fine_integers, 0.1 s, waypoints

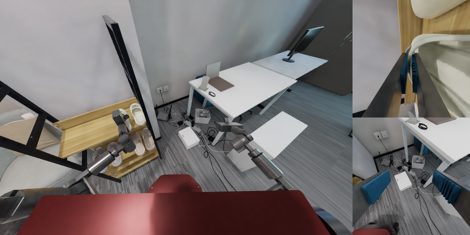R 530 -367 371, 77 0 -64, 0 -100 0, 74. L 560 408 453, 83 48 -27, -23 -14 -96, 6. Base. Camera 60 -2 1002, 64 -1 -77, -2 -100 0
52967,-36728,37110,-28400,68,-13384,7400,55956,40785,45326,-16561,9554,-7269,619,0,0,0

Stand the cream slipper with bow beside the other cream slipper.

52985,-36641,37185,-28419,100,-13374,7400,55859,40797,45073,-16617,9656,-7158,0,-1,0,9
